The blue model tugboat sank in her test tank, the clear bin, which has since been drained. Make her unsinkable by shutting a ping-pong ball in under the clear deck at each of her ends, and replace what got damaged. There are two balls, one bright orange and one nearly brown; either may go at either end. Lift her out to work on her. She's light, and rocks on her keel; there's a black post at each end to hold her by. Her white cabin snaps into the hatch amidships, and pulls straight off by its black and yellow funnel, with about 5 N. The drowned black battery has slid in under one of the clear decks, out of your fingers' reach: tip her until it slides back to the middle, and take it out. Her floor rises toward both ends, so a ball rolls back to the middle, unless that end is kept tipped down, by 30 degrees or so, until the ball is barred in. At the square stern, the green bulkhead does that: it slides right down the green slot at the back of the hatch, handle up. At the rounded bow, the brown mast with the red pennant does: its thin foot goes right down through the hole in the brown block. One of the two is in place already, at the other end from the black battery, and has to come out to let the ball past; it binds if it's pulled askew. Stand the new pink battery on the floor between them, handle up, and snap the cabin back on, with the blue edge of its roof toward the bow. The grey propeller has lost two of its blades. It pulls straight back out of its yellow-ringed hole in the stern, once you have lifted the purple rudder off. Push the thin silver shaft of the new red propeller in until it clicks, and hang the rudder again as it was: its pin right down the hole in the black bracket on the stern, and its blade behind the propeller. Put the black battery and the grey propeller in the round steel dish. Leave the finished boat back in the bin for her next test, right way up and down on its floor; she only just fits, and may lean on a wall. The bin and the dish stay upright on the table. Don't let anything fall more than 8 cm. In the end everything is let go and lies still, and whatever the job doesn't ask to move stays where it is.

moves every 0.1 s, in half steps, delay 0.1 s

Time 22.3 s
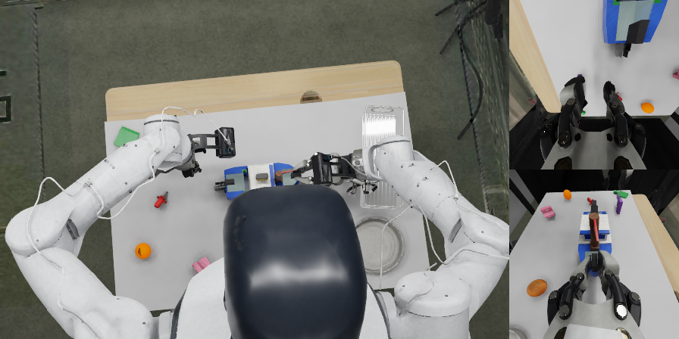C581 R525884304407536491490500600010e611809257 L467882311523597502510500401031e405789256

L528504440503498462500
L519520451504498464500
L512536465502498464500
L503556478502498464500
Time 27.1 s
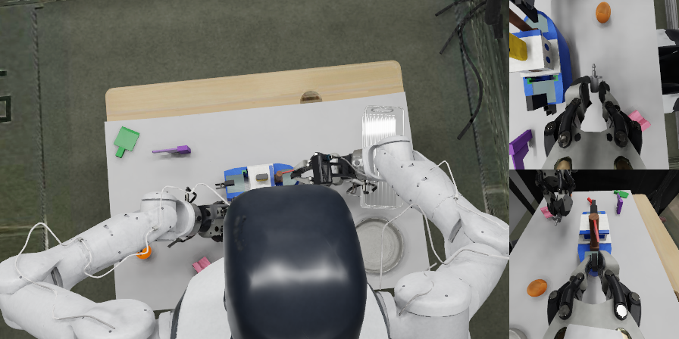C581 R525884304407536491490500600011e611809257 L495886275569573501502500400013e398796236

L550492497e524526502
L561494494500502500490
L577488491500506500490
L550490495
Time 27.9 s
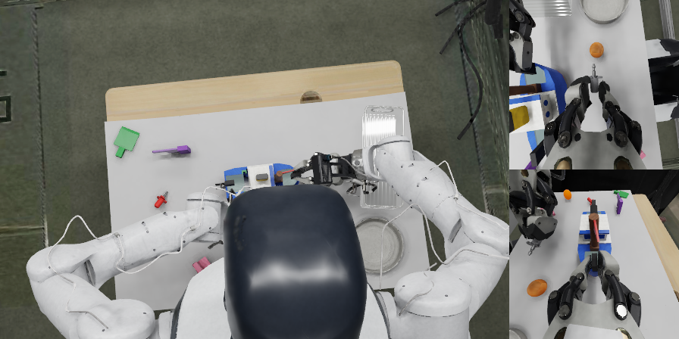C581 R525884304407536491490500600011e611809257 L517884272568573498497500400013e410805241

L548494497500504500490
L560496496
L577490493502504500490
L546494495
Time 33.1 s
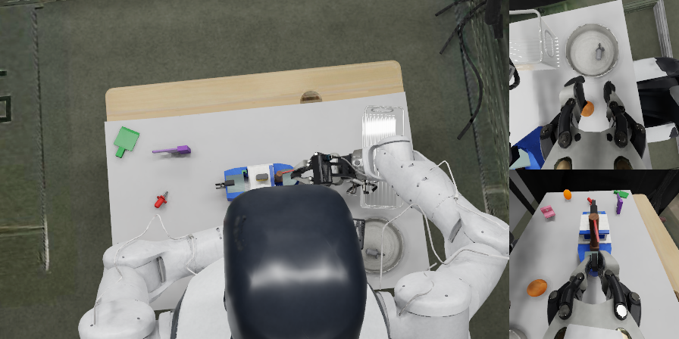C581 R525884304407536491490500600010e611809257 L555887264567574494492499400032e441816244

L463482520
L448474521
L434472532
L461482519
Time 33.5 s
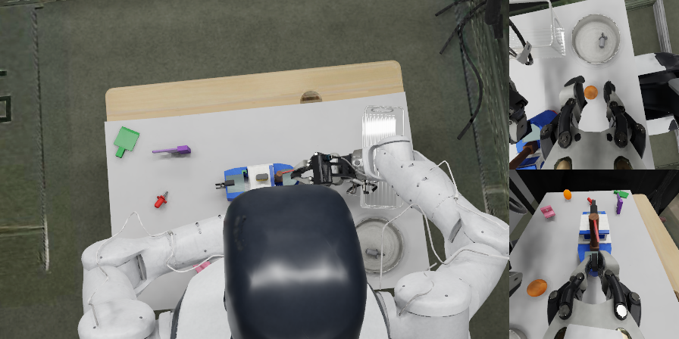C581 R525884304407536491490500600010e611809257 L545882268567574494492499400032e432814245

L464482524
L454476531500496502500
L441472544502494502500e456484493
L466482526e474492492
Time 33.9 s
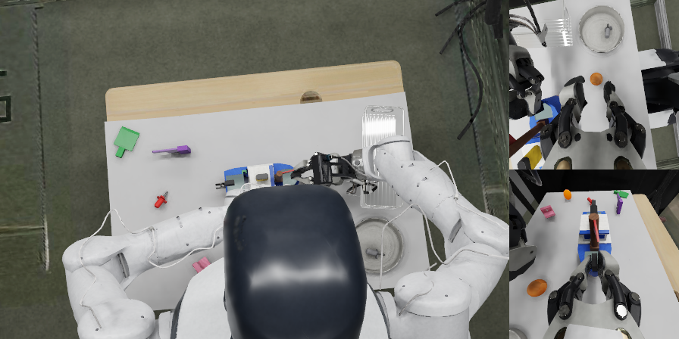C581 R525884304407536491490500600010e611809257 L536878273567574495494499400032e424811245

L468484528500494502500
L458478535500494502500
L446472553502492502500
L468482534
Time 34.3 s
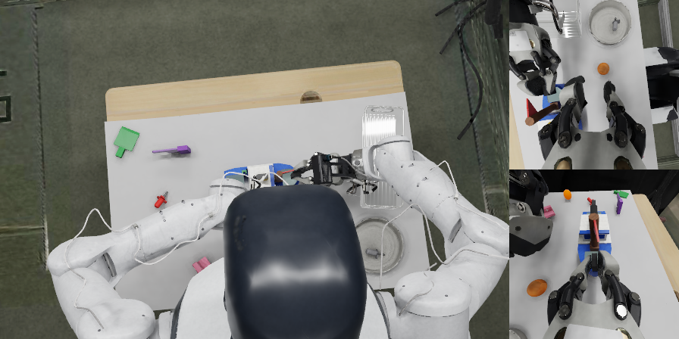C581 R525884304407536491490500600010e611809257 L528874279567575498498499400032e418808245

L468482534502496502500
L457476537502494502500
L446472555504492502500
L468482532
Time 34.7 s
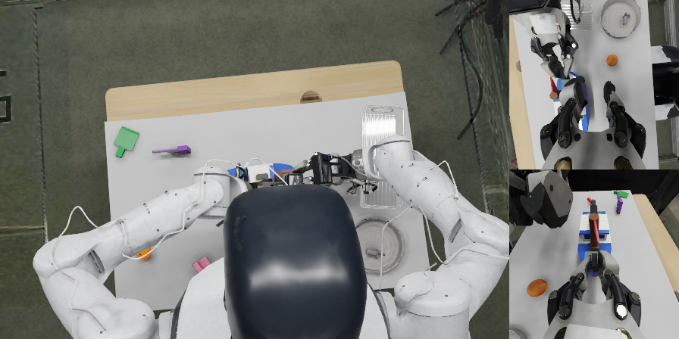C581 R525884304407536491490500600010e611809257 L520870286566575501502499400032e413805245

L466490536502494502500
L455492541500494502500
L446492553502492504500
L457506547502492502500
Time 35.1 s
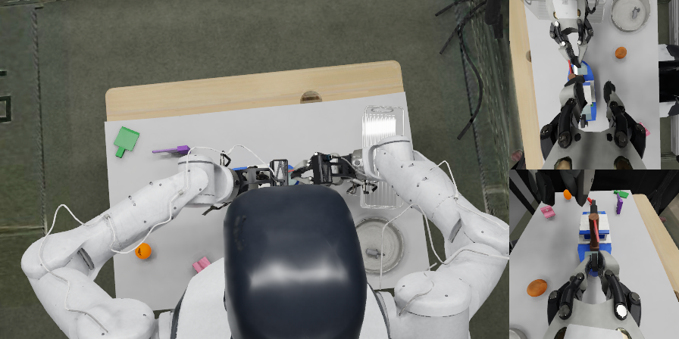C581 R525884304407536491490500600010e611809257 L512868294565576503506500400032e410802246

L465518538500494502500
L470522530
L483512521
L497514512502498500500
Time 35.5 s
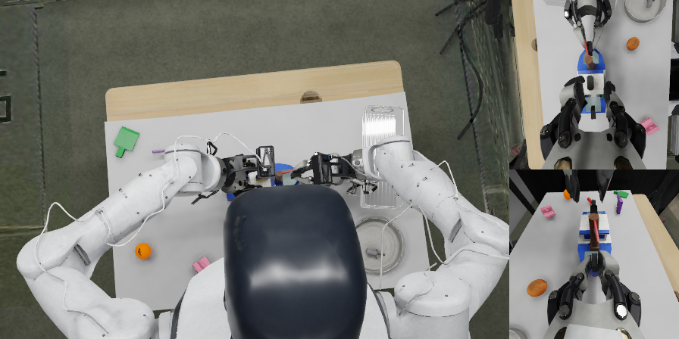C581 R525884304407536491490500600010e611809257 L505871301564577505509499400032e408801246

L508518507
L508520503
L506518502
L506516502
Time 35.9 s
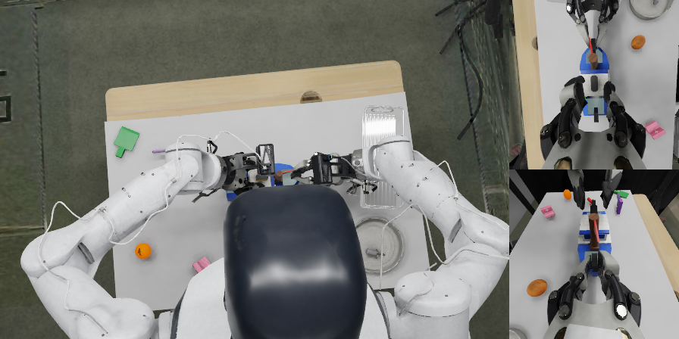C581 R525884304407536491490500600010e611809257 L506874302564576506510500400032e410802247

L504510500
L504510498
L506512498
L508514499
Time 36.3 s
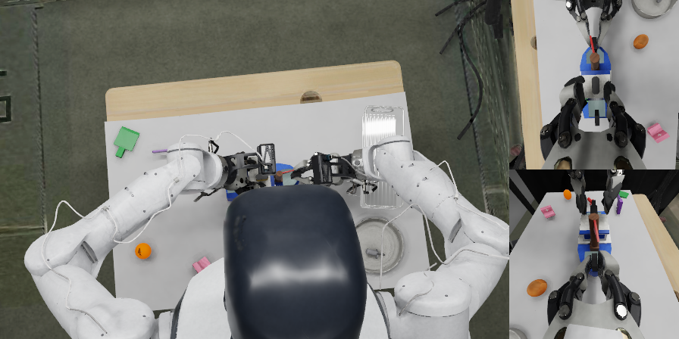C581 R525884304407536491490500600010e611809257 L506876303564577506510500400032e411802247

L506508498
L502504498
hold
hold
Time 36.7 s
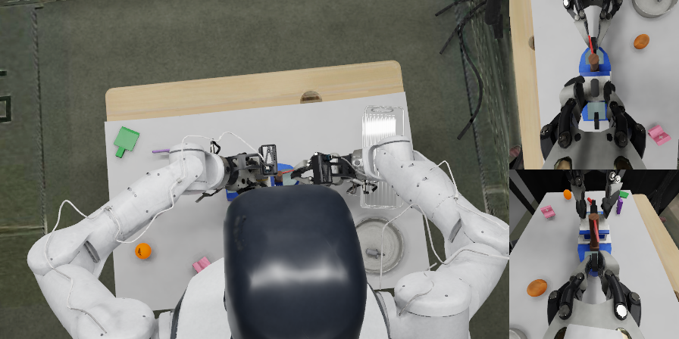C581 R525884304407536491490500600010e611809257 L507877302564576506510500400032e412803247

hold
L500500500500498500468
L502500500500498500468
L502500500500500500481
L500500500500500502487
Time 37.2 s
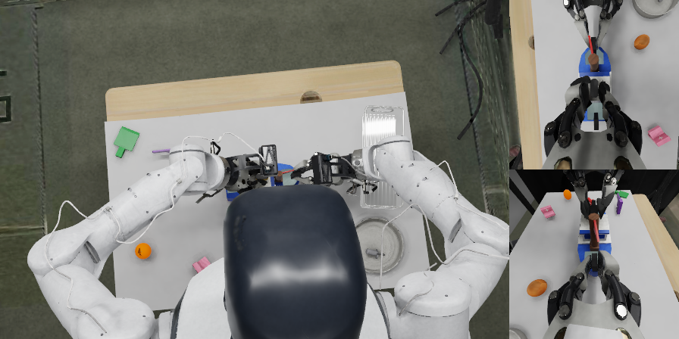C581 R525884304407536491490500600010e611809257 L507877302564576507510500401013e412803247

L500500500500500502487
L500500500500500500487
hold
hold
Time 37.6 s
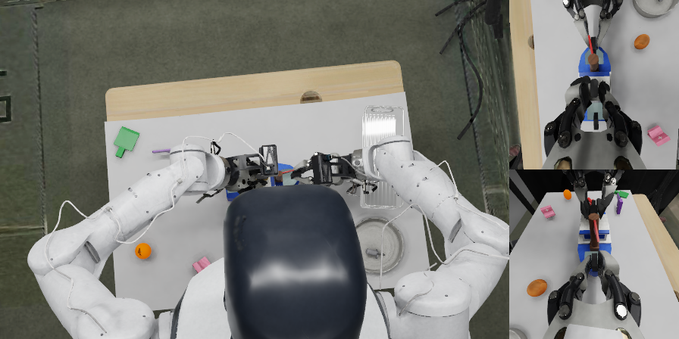C581 R525884304407536491490500600010e611809257 L507877302564577507510500401013e412803247

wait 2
L500496500
L500492500
L500474502
L502456504
L500448524
L491452542
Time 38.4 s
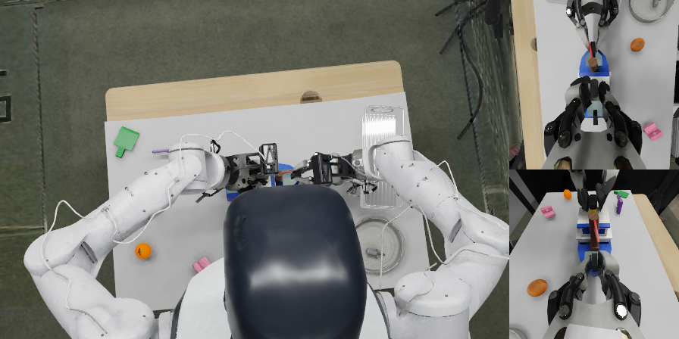C581 R525884304407536491490500600010e611809257 L507873302564577506510499401013e411802247

L484478563
L479504573502498498490
L482512561
L485528551
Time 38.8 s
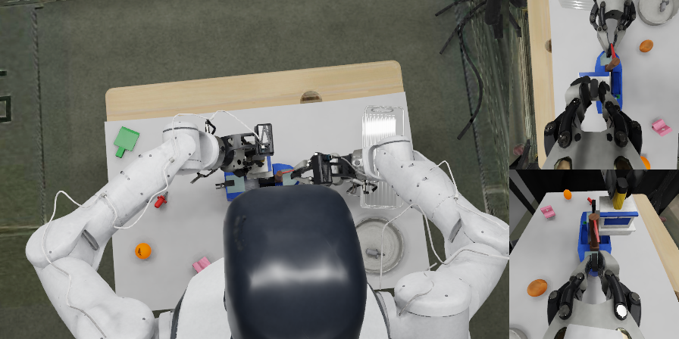C581 R525884304407536491490500600010e611809257 L504869313565576506510499401013e413800253

L489544547
L487552545
L487552537500498500490
L490546531e530494528
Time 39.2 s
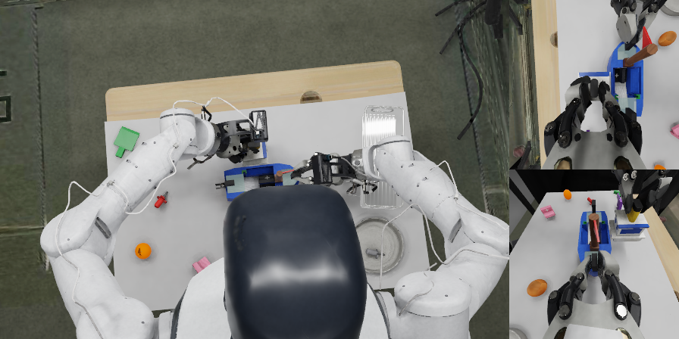C581 R525884304407536491490500600010e611809257 L502878323565575507511500401013e419801257

L490542523e526490528
L492532524500500500490
L495518514
L498516506
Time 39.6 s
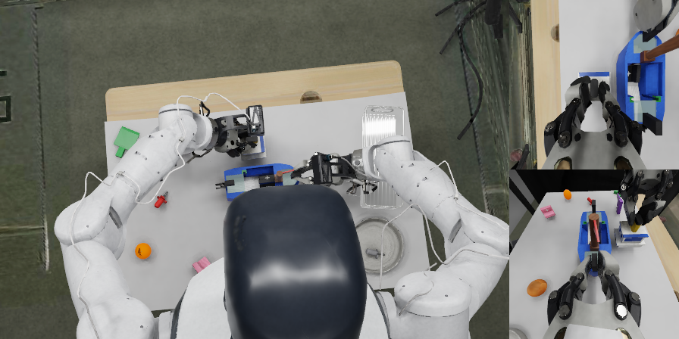C581 R525884304407536491490500600010e611809257 L501886327566575507511500401013e425800262

L500518506
L500518504
L498514504e507490515
L500512504e507488515
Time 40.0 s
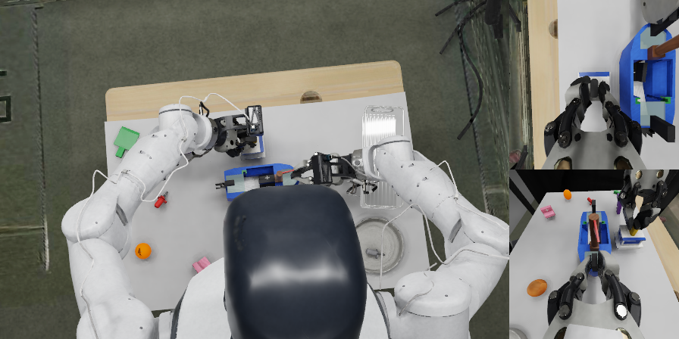C581 R525884304407536491490500600010e611809257 L501889327566574507512499401013e428800263

L497512508
L500510504
L500510504
L500506502
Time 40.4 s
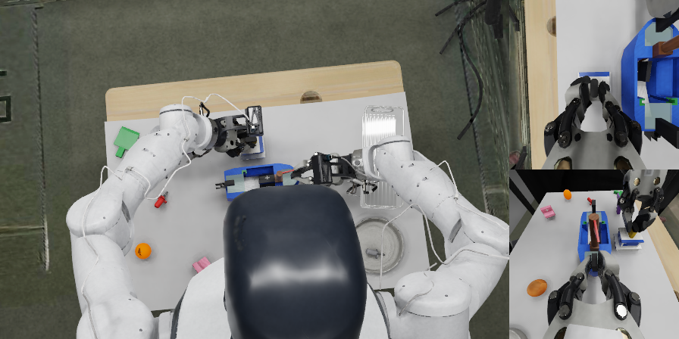C581 R525884304407536491490500600010e611809257 L500892328566575507511499401013e430799265

hold
hold
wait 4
L500500502500500500514
L500500502500500500511
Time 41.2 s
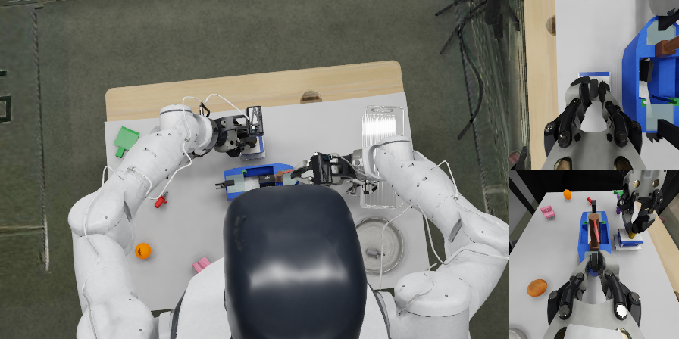C581 R525884304407536491490500600010e611809257 L500892328566575507511500401014e430800265

L500498500500500500509
hold
hold
hold
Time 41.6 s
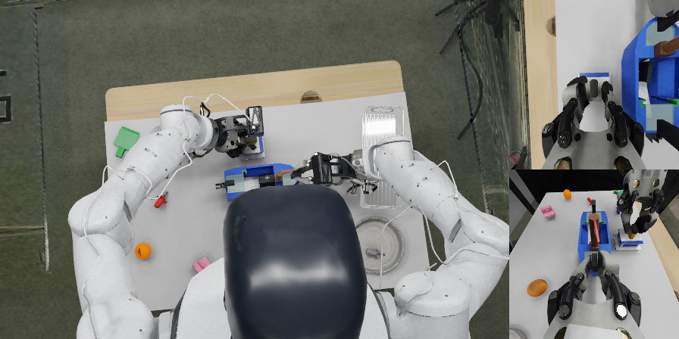C581 R525884304407536491490500600010e611809257 L501892328566575507511499401023e430799265

L498498502
L500496502
L500472500500500504500
L500448498500500506500
L503428488501500514500
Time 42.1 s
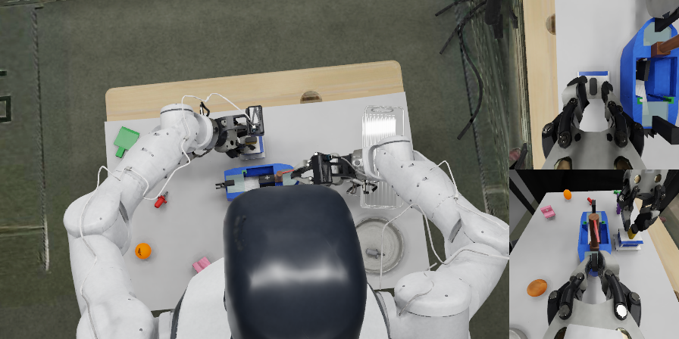C581 R525884304407536491490500600010e611809257 L500889328564577507512499401024e427799264

L504424472499500522500
L511444449499504522500e460476497
L512470437499504522500e472484496
L506490436497504520500
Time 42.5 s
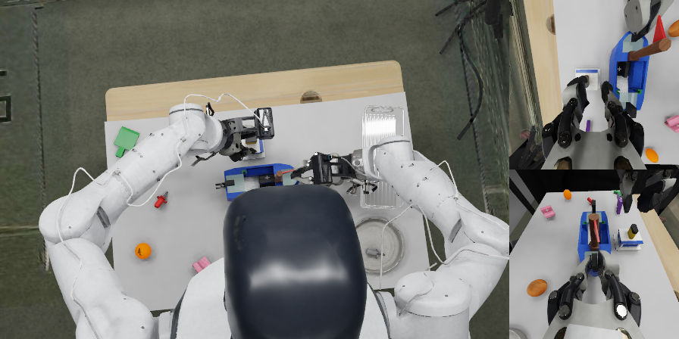C581 R525884304407536491490500600010e611809257 L500877321551586506513499401024e418795263

L510496437497502518500
L506504434497502520500
L510506437497502516500
L507504460497502510500
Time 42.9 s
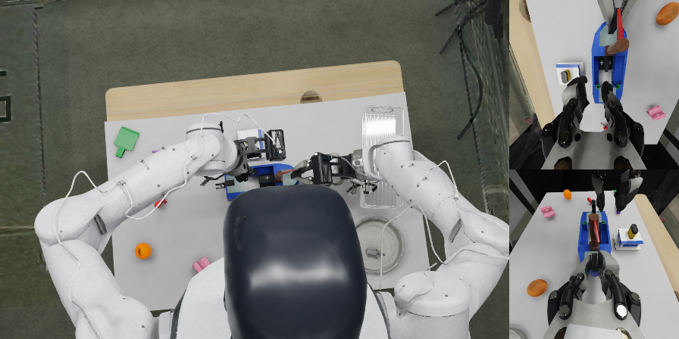C581 R525884304407536491490500600010e611809257 L501877309538592504512499401024e417795262

L508514474498502506500
L509520483
L511524481500500504500
L509520485500500504500
